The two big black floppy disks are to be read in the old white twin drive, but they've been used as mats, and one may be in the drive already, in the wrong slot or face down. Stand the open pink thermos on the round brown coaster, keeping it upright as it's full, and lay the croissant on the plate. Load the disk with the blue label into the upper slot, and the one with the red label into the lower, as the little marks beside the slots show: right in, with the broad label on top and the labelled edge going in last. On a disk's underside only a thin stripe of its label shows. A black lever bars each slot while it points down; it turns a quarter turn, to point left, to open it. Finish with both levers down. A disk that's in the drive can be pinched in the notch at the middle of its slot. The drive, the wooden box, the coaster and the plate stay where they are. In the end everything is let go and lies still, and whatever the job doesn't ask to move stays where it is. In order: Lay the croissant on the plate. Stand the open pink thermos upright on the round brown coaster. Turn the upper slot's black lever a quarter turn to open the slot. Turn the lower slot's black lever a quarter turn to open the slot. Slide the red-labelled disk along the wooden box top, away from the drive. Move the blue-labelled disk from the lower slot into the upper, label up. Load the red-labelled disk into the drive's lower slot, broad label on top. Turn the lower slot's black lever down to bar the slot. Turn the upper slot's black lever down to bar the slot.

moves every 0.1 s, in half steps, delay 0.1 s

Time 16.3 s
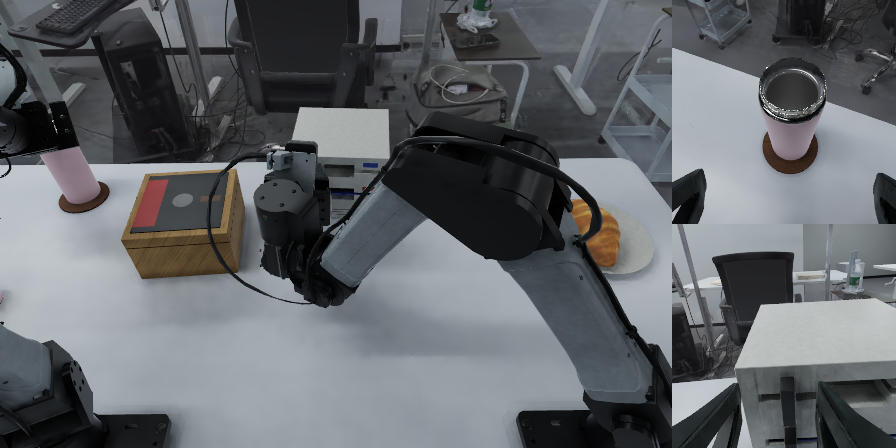C546 R488608389507500600600502493046 L384597391470563572592500539098

R503526511
R503526511
R504526510
R503520506
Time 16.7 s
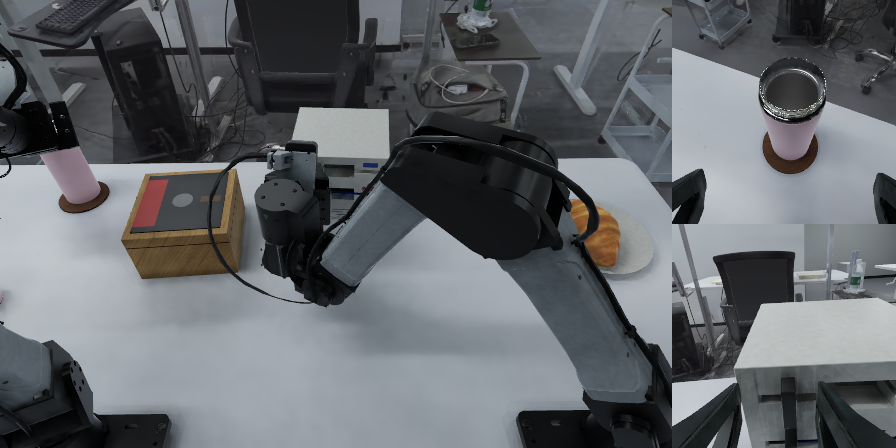C546 R488610390507500600600501493046 L384597391470563572592500539098

R500512503
R500504500
hold
hold
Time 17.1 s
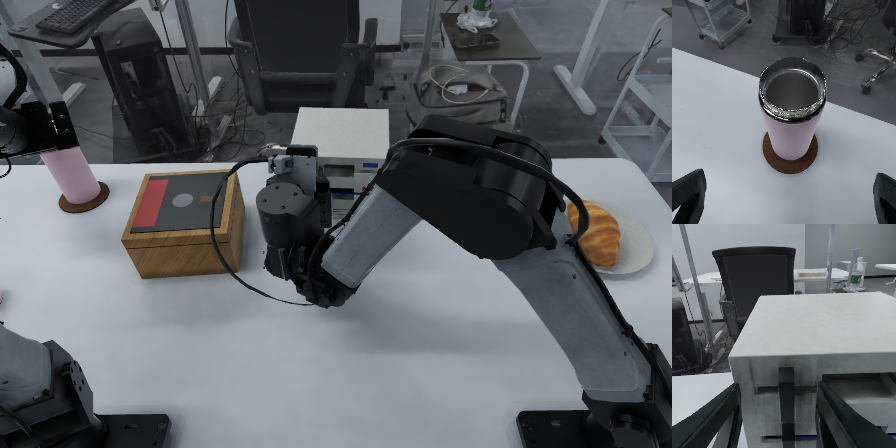C546 R488611390507501600600500493046 L384597391470563572592500539098

hold
R500500500500500500460
R500500500500500500460
R500500500500500500479
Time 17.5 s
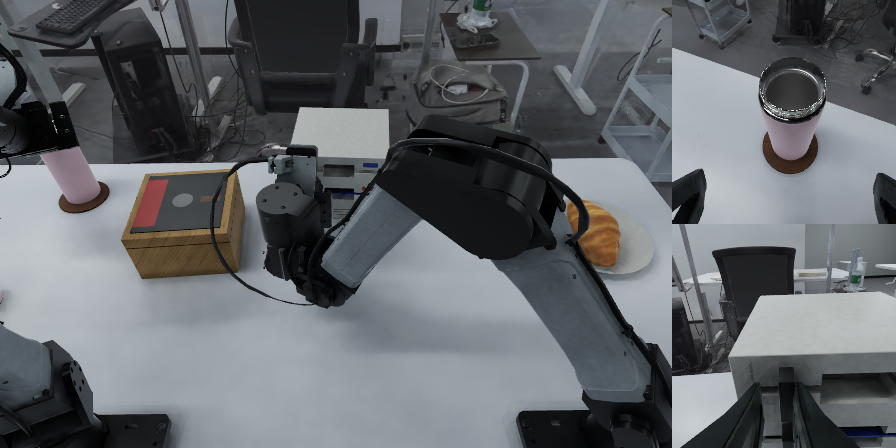C546 R489611390509501600600500491009 L384597391470563572592500539098

R493500498500496500492
R493500498500496500492
R493500498500496500492
R493500498500496514492
R492500500502496528492
R492498500505496554492
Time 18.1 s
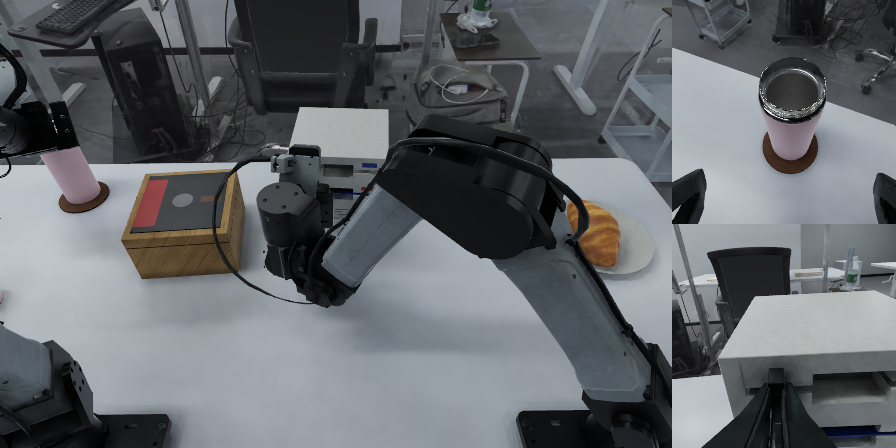C546 R489611390509501600599506491009 L384597391470563572592500539098

R490500498504496574492
R490498498507496596492
R489498500509496613492
R490496498509498625492
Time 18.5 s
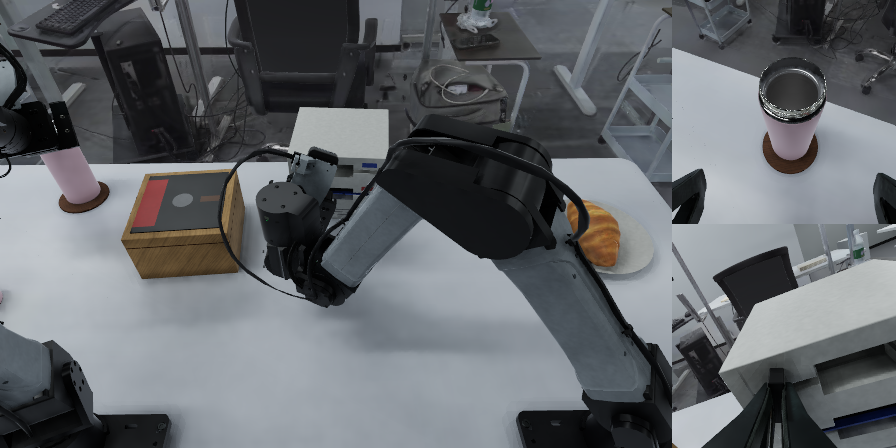C546 R488611390508501600589545493009 L384597391470563572592500539098

R490496498509498630492
R492494500509498630492
R493494498509498627492
R493496498508498612492
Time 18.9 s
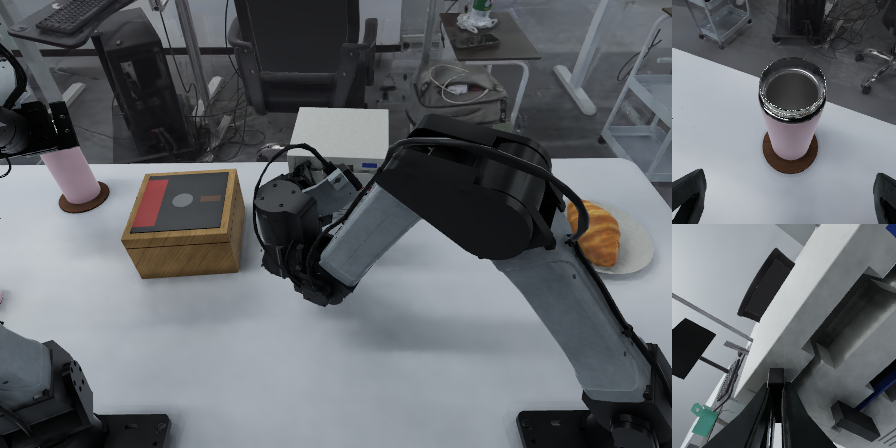C546 R487611390507501600544590496009 L384597391470563572592500539098

R496496499505498598492
R496498499504498574492
R496498499503498555492
R496500499501498533492
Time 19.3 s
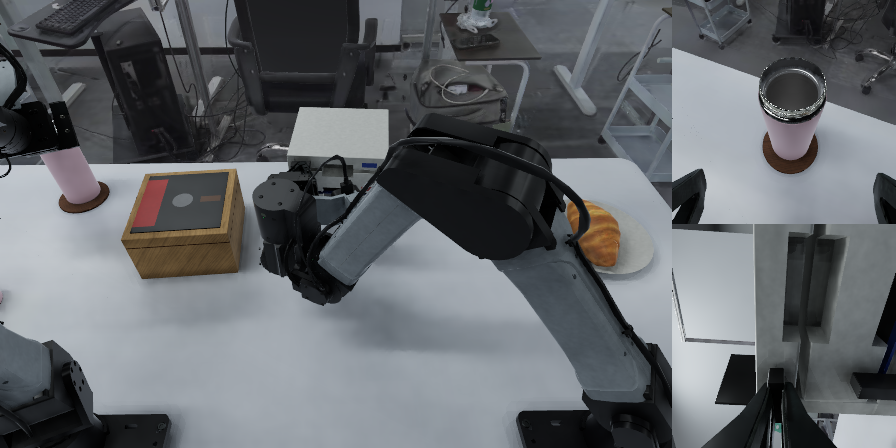C546 R487610390508500600502600500009 L384597391470563572592500539098

R496500499500498517492
R496502499498498510518
R496500499498498510518
R497500497500498508513
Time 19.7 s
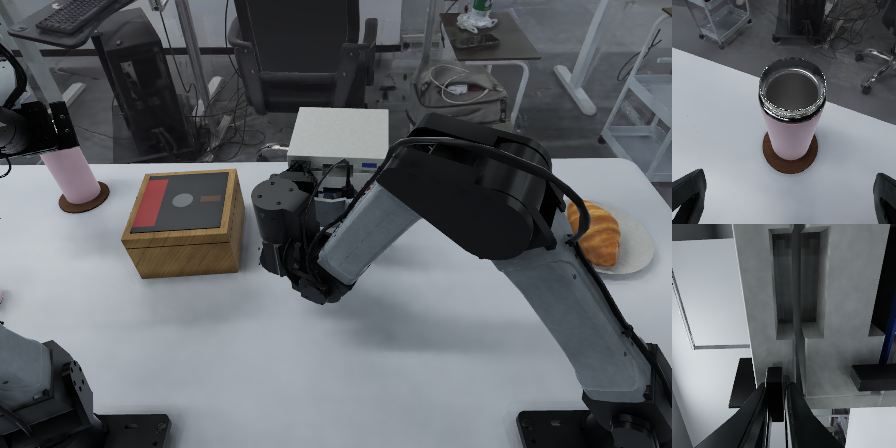C546 R486611390506501600497600499025 L384597391470563572592500539098

R503496497
R506496497
R506496497
R502498468500502492500
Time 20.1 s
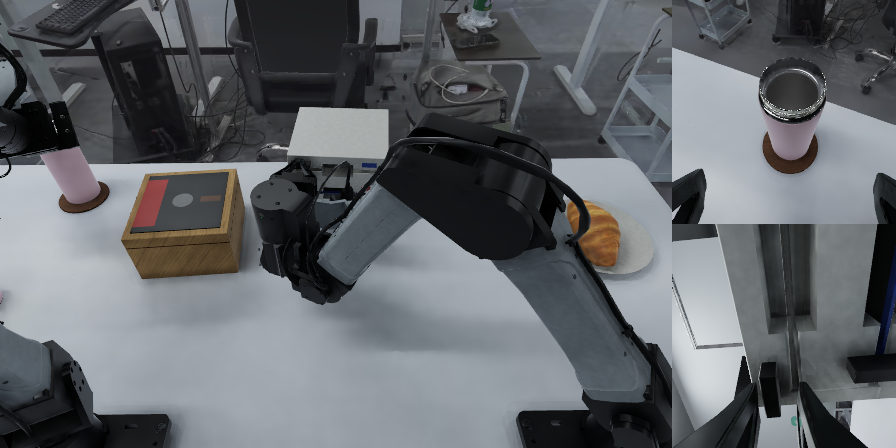C546 R486611390505501600495600499026 L384597391470563572592500539098

R501498438499502484500
R504524443497504450508
R506536458496504424508
R513554482494506392511
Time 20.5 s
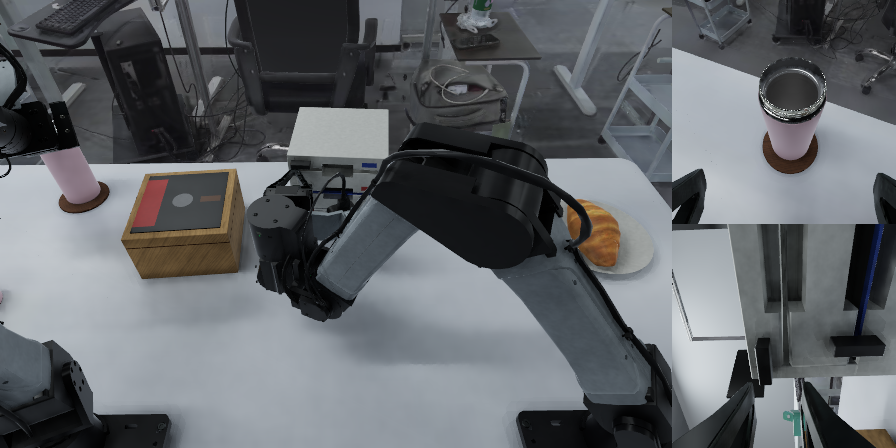C546 R484611384503499600506600500033 L384597391470563572592500539098

R517588489490508368508
R517588492487508354507
R517570492487506348500
R516538496489504353500
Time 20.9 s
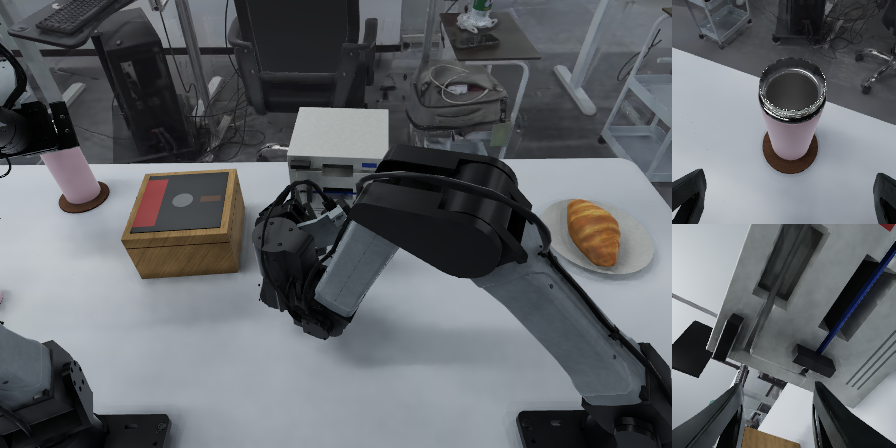C546 R485621383505500600563578497044 L384597391470563572592500539098

R517522500490504354500
R517518503491504370500
R516518502491504384500
R515520513492504414500
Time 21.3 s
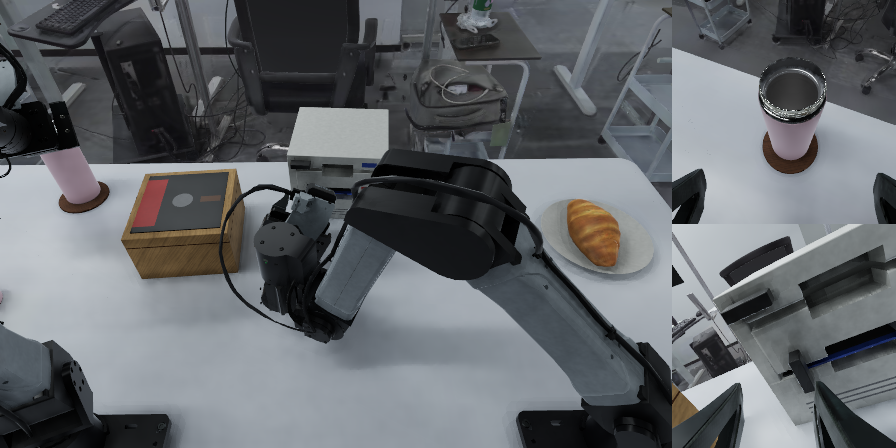C546 R485621383505500600596527495044 L384597391470563572592500539098

R516520526493504438500
R518520539495504460500
R512516544498502477500
R505514531497500486500
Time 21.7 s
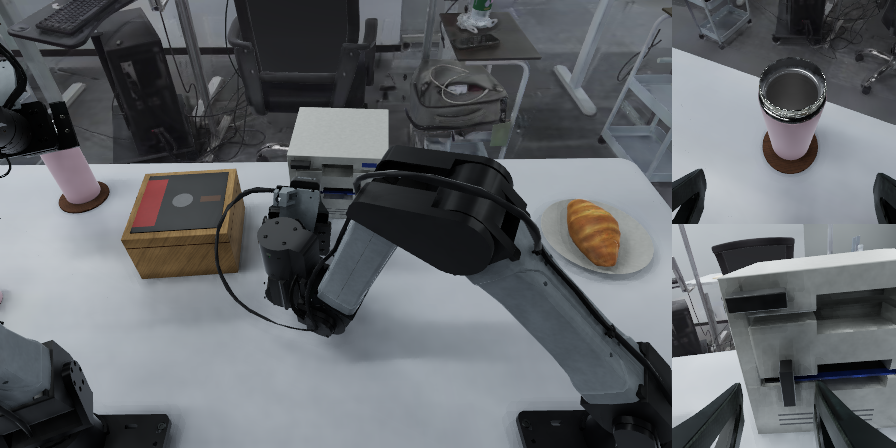C546 R488622388507501600600505493044 L384597391470563572592500539098

R500512517499498490500
R498510507499498493500
R500510506499500493500
R501510507
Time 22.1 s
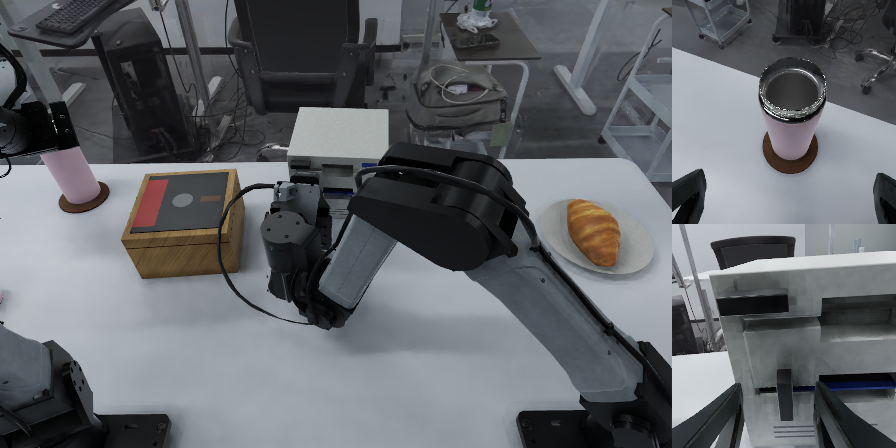C546 R488623389506501600600503494044 L384597391470563572592500539098

R501510507
R503508506
R503506503
hold
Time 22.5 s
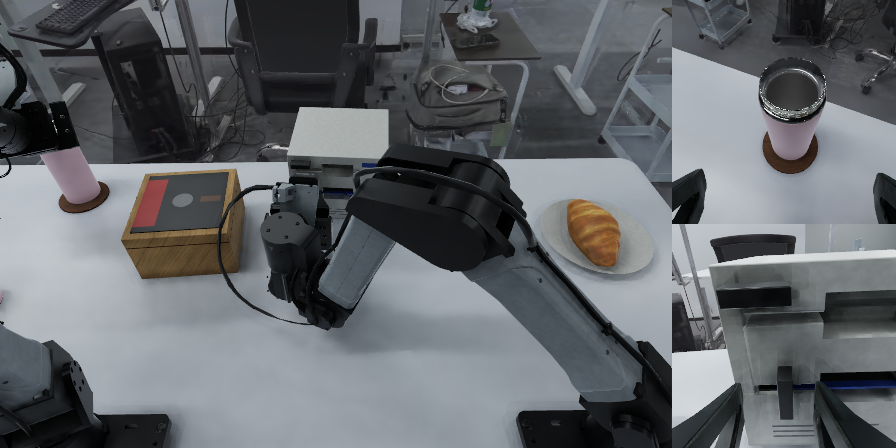C546 R488624390507501600600501493044 L384597391470563572592500539098

hold
hold
hold
hold
R500500500500500500460 L523504498490514504500
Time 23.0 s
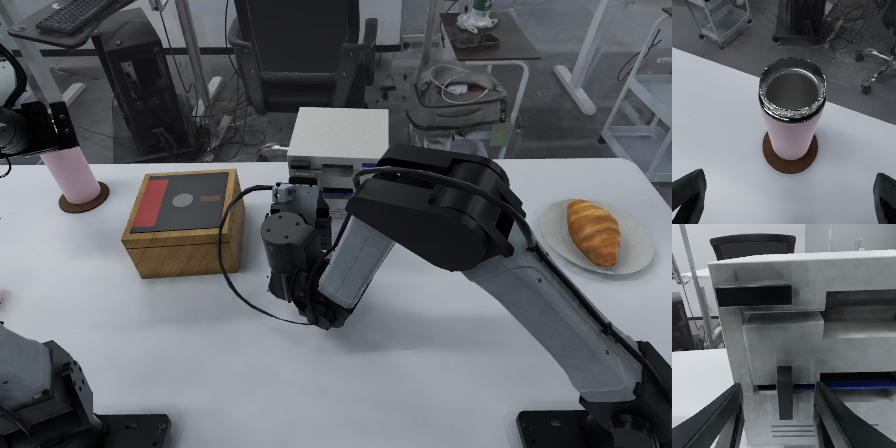C546 R488624390507501600600500493044 L384597391470563572592500539098

R500500500500500500460 L545508495480528508500
R500500500500500500481 L574506496471548516494
R494500500500496500492 L595492503468564522494
R494500500500496500492 L606480509468576528492
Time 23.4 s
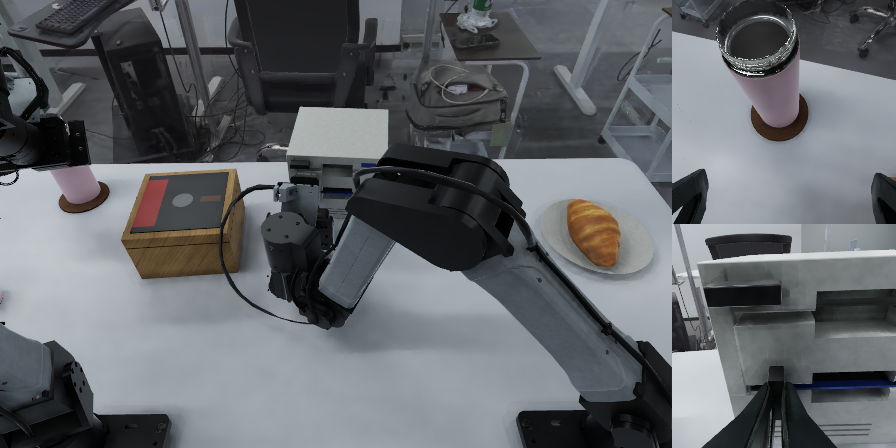C546 R488624390509501600600500491009 L394603386481577561598509520093

R494500500500496500492 L612478512468582531495
R494500500 L612482512468586531493
R494500500 L612484512470586529495
R494498500501496516492 L606484509473586526495
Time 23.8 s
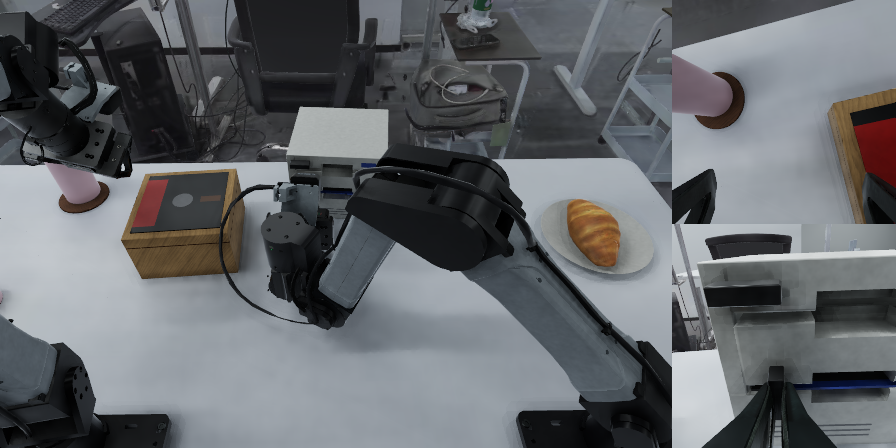C546 R488624390509501600600500491009 L414605384496589545594518472083

R494498500502496528492 L606482506473588526500
R492498500505496557492 L603480503473588524500
R492498500506496578492 L600480503476588521500
R492498500508496601492 L596480505477590519500
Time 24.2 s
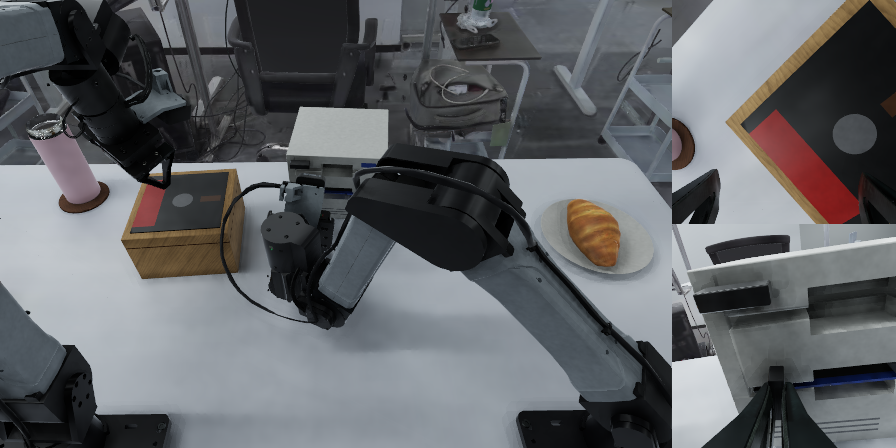C546 R488624390508501600598519492009 L433605381504597524569515429081

R490496501509496616492 L595480506476590518500
R492496500509498627492 L589480509478586515500
R492494500510498635492 L582480513480582511500
R492494500510498635492 L562482513486566508500
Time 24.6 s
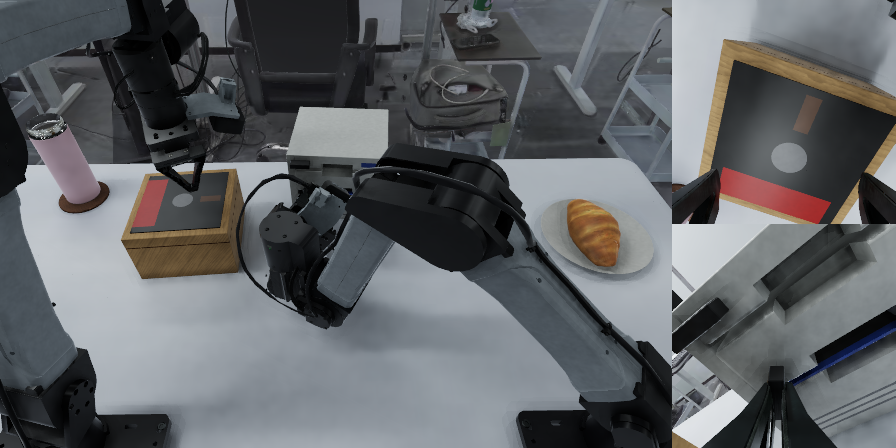C546 R487624390507501600571570494009 L448603379502600502529502404081

R494494500510498632492 L548484515493552504500
R494494500508498618492 L527488513500532503500
R496496499507498602492 L514488512503518500500
R497496500506498578492 L505488509503508500500
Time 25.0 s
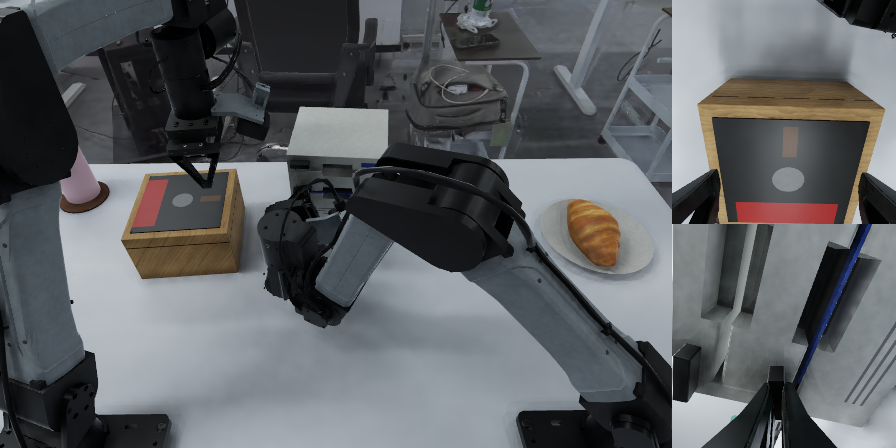C546 R487623390507500600520598498009 L453603380500600497509497400081

R499496499505498559492 L504490510503506500500
R499500499501498535492 L504492510
R499500499500498520492 L505492509
R499500499498498513524 L503494506
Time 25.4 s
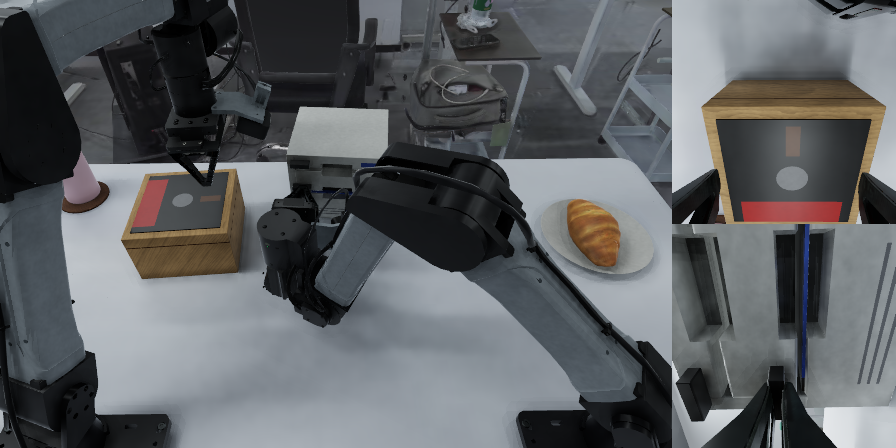C546 R487622390508500600500600500009 L453602381500600498507498400081

R499498499500498511524 L503496503
R499496499500498511516
R506492497501502507500
R507492499501504504500
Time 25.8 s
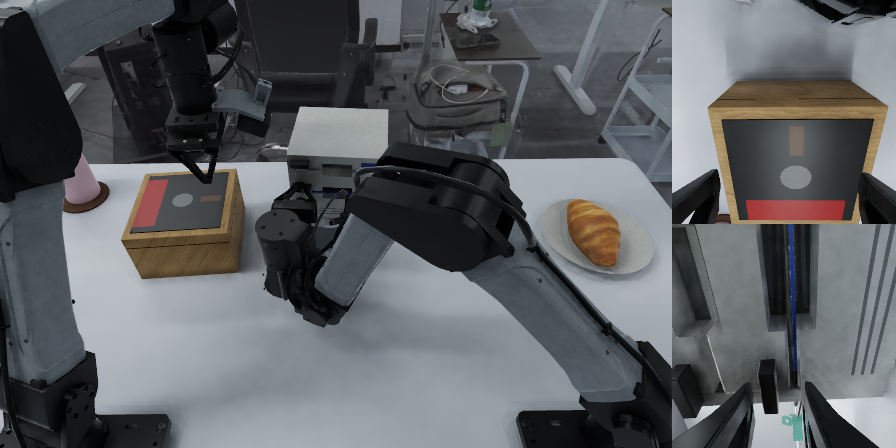C546 R486624390505502600496600499032 L454602381500600499507499400081

R509494497
R509494497
R507494499
R506494497
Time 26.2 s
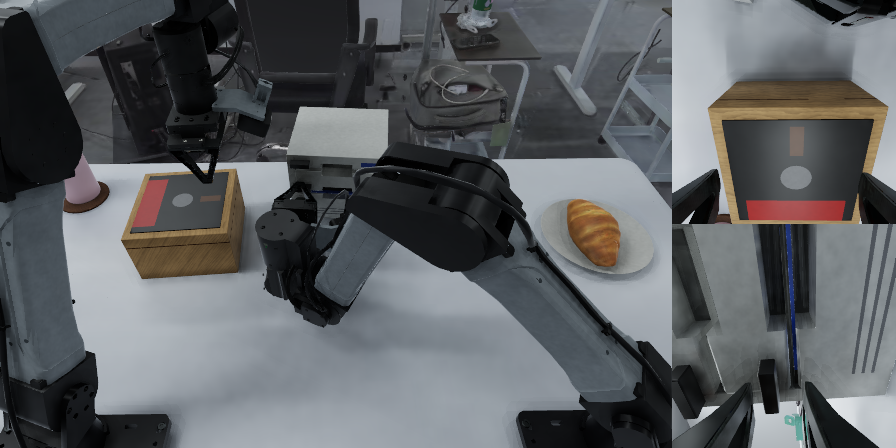C546 R486623390505501600495600499032 L454602381500600499507499400081

R506494497
R506496497
R504496499
R501494499
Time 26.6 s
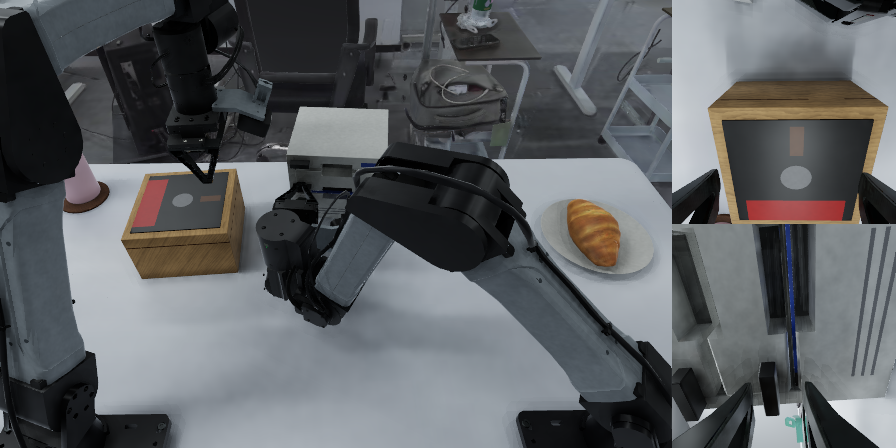C546 R486623390506501600495600499032 L454602381500600499507499400081

R500494500
R500494500
R499494499
R499494499
R499494499
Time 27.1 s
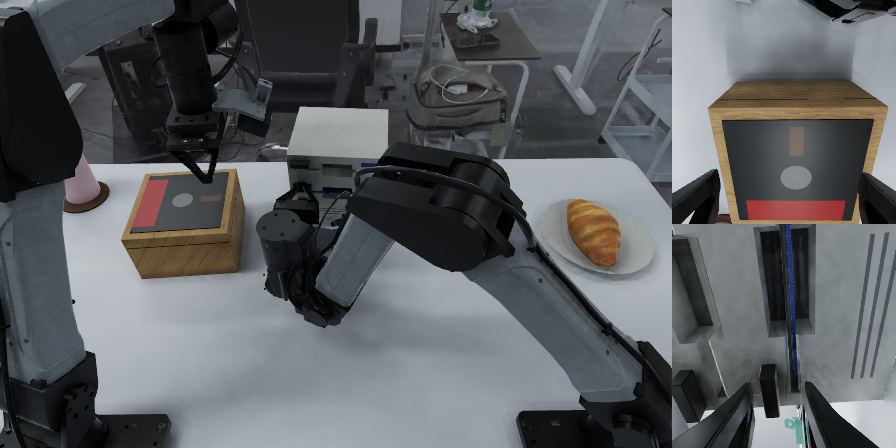C546 R486623390506501600495600499032 L454602381500600499507499400081

R500498500
hold
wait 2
R496502473500500497500 L511520503
R494502448499500493500 L523542506
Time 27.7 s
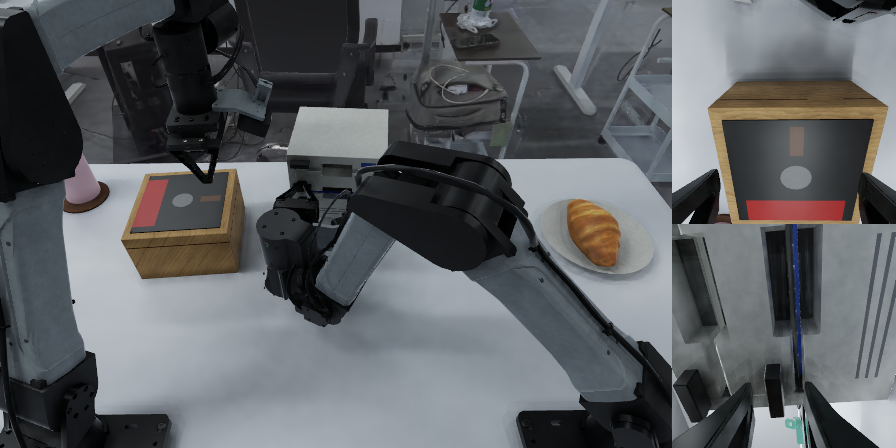C546 R487623390507501600495600499032 L454602381500600499506499400081

R498498446498500472500 L523566503
R498492452497500453500 L516584496
R508486476496502429500 L504574490494496503500
R513486490495502414500 L499558490496494501500
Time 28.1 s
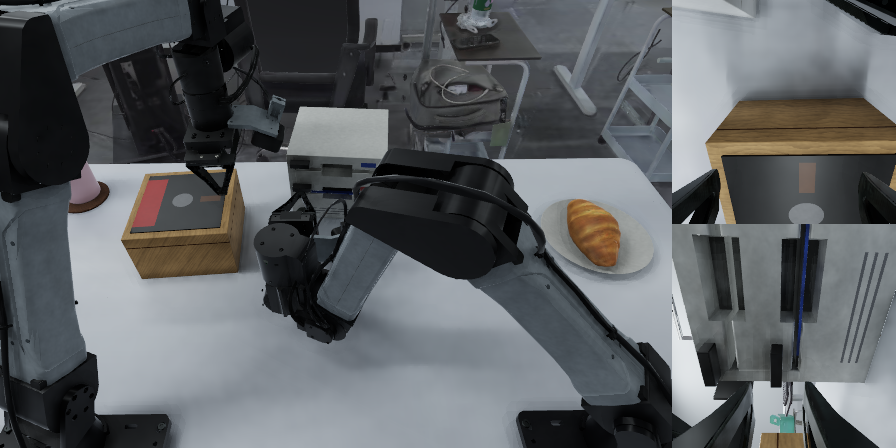C546 R487622382506501600515599498032 L458612383500600500504500400081

R511488497495500402493 L497542491497494500500
R511490500492500397493 L497534491
R511496500492500391493 L497524491
R510496502492500391500 L496516493
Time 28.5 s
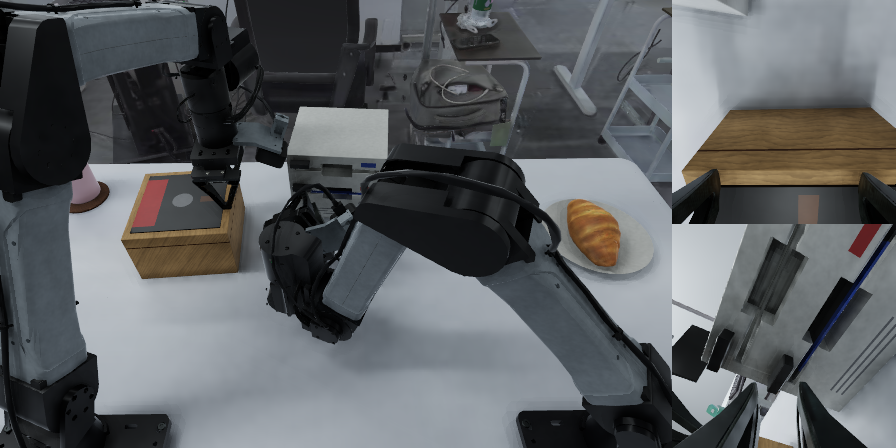C546 R489620382507501600559581495023 L458616382500600499505499400081

R510500502492498391494 L496512493
R511502503492498391500 L497512494
R514500506492498391495 L497512494
R513502507492500391500 L497510494
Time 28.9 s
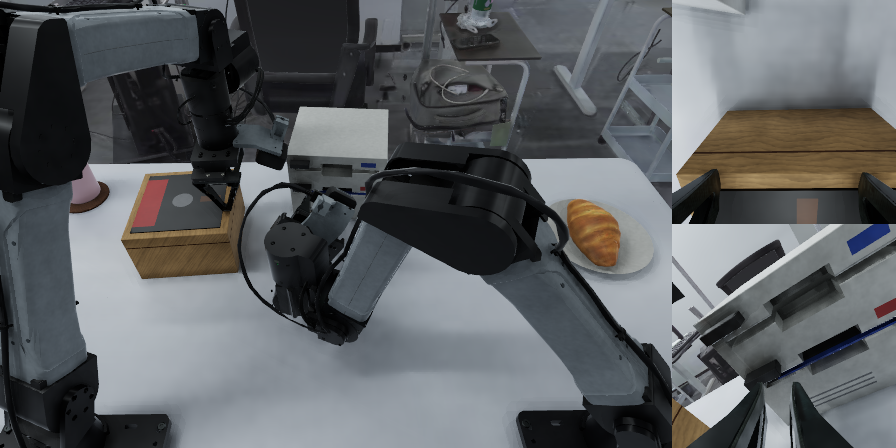C546 R491620381507501600592538493016 L458617382500600499505499400081

R514502509492500391500 L497506494
R514504509494498392500 L497506494
R514506509492498394500 L497506494
R513506510491498392500 L497506494
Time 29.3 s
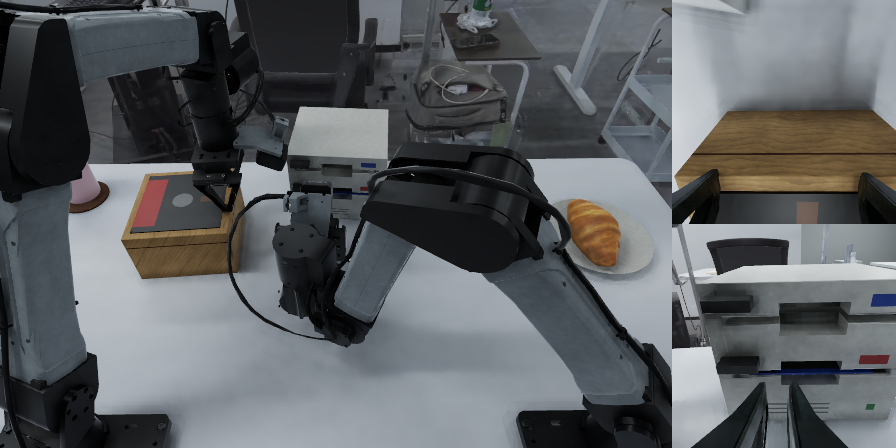C546 R494621381508501600599486492015 L458617382500600499506499400081

R510508510491496392500 L497506494
R508508509491496392500 L497506494
R508512509492496394495 L497506494
R510512507492496394495 L497506494
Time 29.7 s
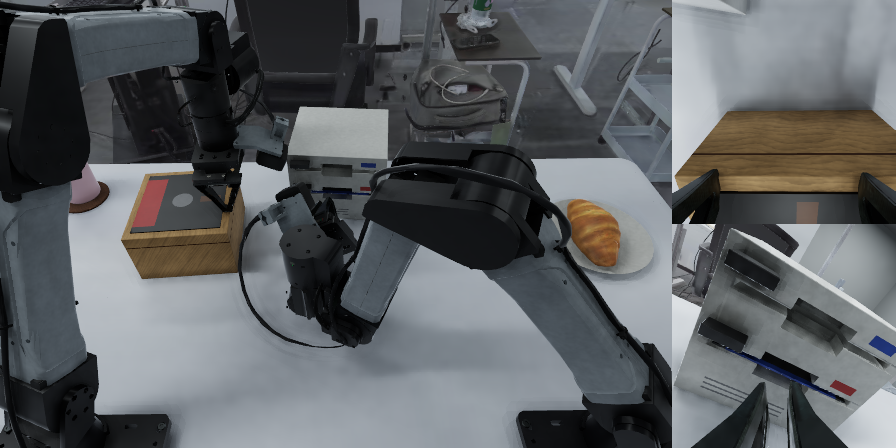C546 R496622381508501600578437494012 L458617382500600500506500400081

R511520509492496391500 L497506494
R511526509491496389500 L497506494
R510532507491496398500 L497506494
R508538506491496404500 L497506494
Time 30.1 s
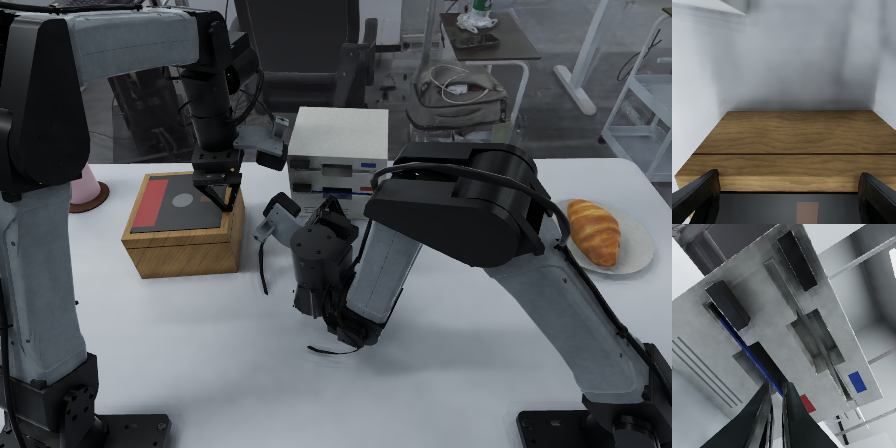C546 R498621382508500600537407497010 L458617382500600500506500400081

R507540507490496418500 L497506494
R507544507491496428500 L497506494
R504544507492496452500 L497506494
R503544506494496467500 L497506494
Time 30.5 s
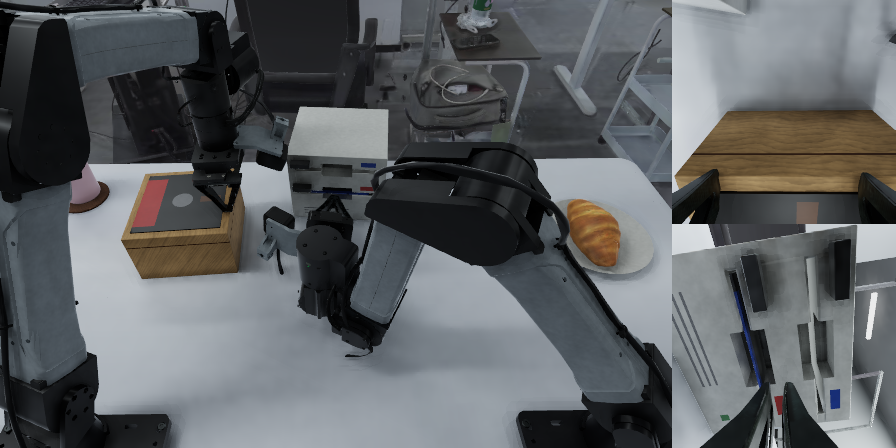C546 R499622382508499600505400499010 L458617382500600500506500400081

R500542506495496480500 L497506494
R500540506496496487500 L497506494
R500540506496496490500 L497506494
R500538506496496493500 L497506494
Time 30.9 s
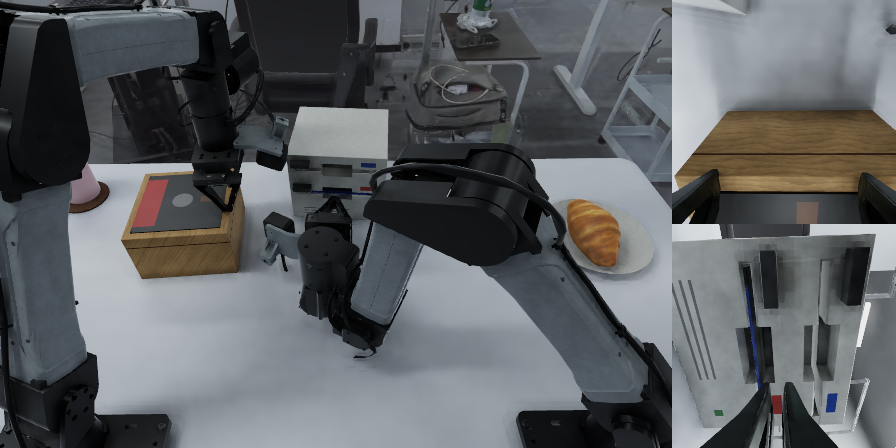C546 R500623382508499600499400499010 L458617382500600500506500400081

R499530504496498496500 L497506494
R499516501 L497506494
R497506500 L497506494
L497506494
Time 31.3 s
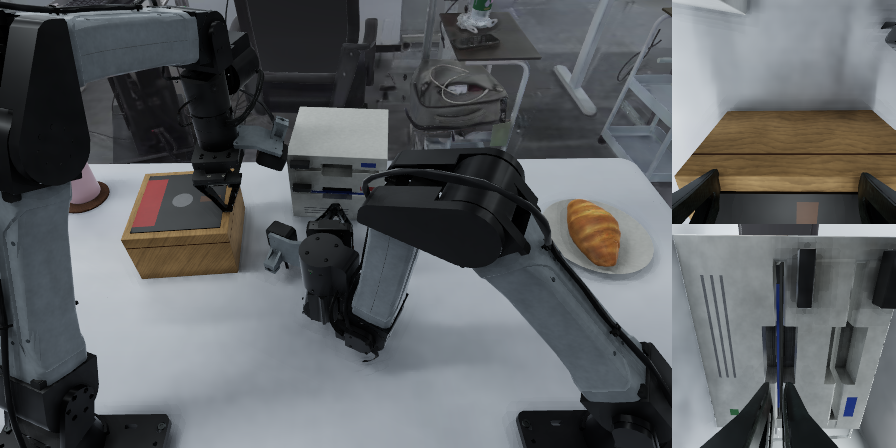C546 R500627382507501600496400501010 L458617382500600500506500400081

L497506494
L496506493
L497506494
L497506494
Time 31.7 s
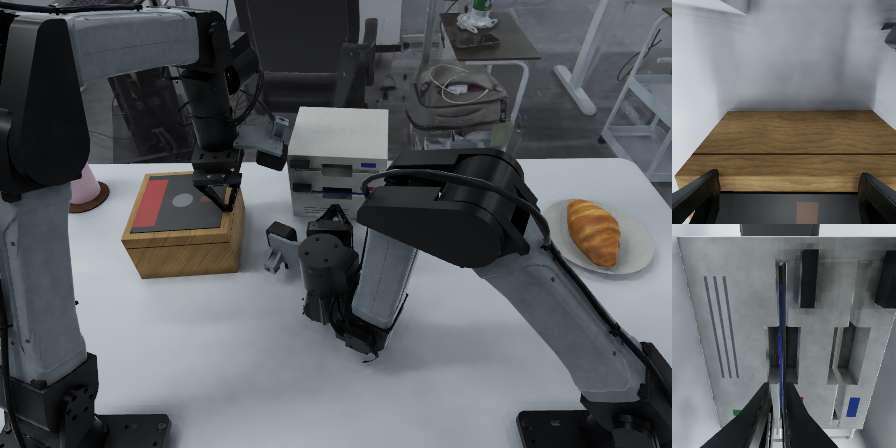C546 R500627382507501600497400501010 L458617382500600500506500400081

L497506494
R501498513500502503500 L489506497499496501500
R505498523501506504500 L480506500501492501500
R506496533503506506500 L477506502500486500500
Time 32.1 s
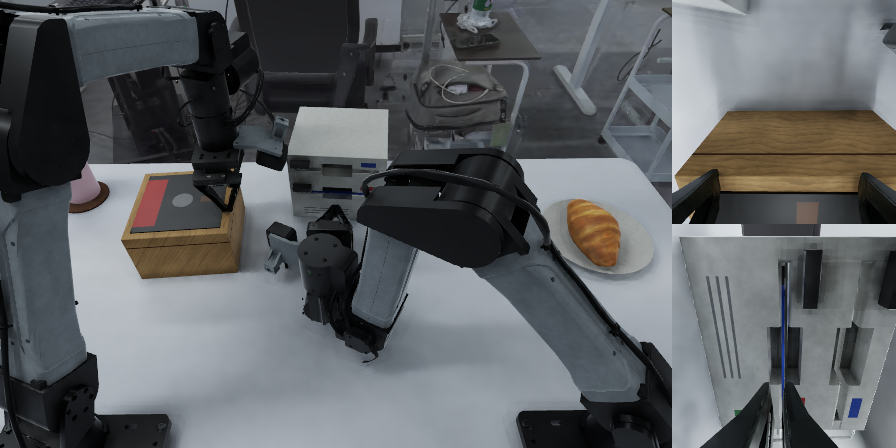C546 R500627384508502600497400502010 L458617382500600500506500400081

R505496534503504506500 L473506507499480501500
R502496531 L467506512499476501500
R499496528 L464506515499474504500
R497496517 L463506516499474504500
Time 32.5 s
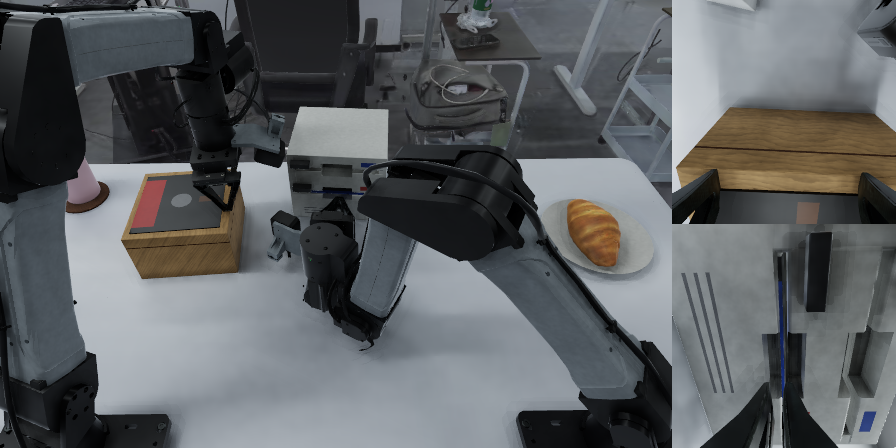C546 R501627389510501599499400501010 L457617383502600500514500401080

R496496510 L461508518499472504500
R496496504 L460508519497472506500
R494496503 L460510519497472506500
R497496503 L463510519497474506500
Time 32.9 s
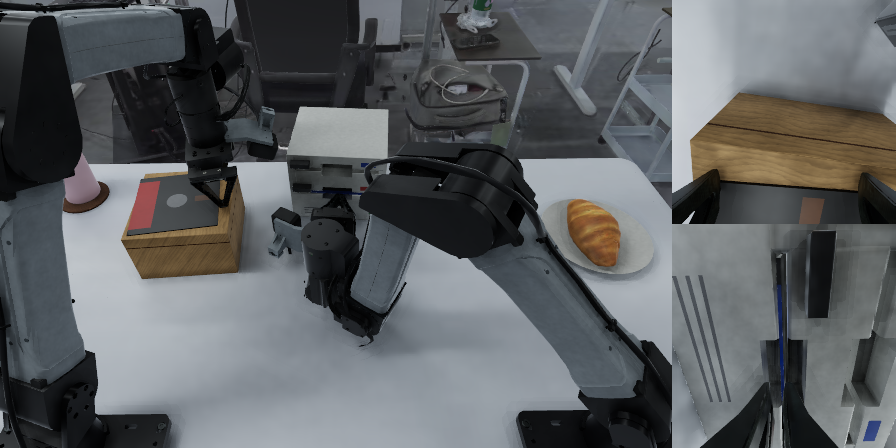C546 R501627390510501600499400501010 L453617385502600501525501403080

R497496503 L467510518497474506500
R497496503 L467510518497476506500
R499496501 L463510516497474506500
L460510516497474506500
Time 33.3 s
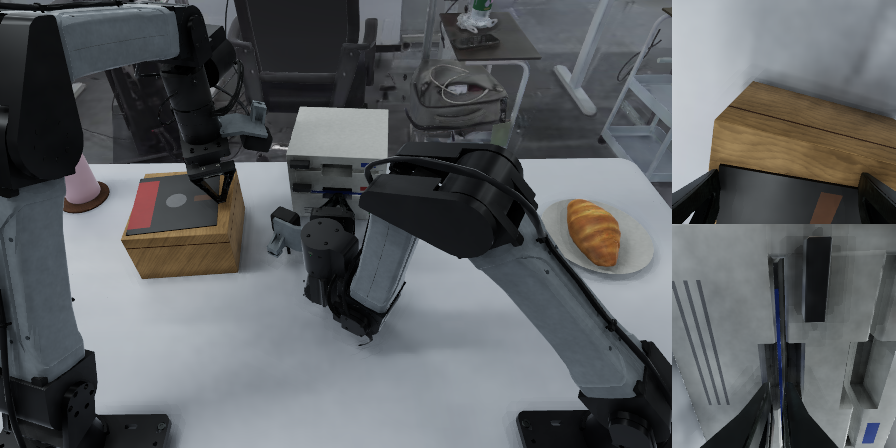C546 R501627390509501600500400501010 L451617387503600502535501407080

L457510516497474506500
L457508516496476507500
L457508516497476508500
L459508518497476508500
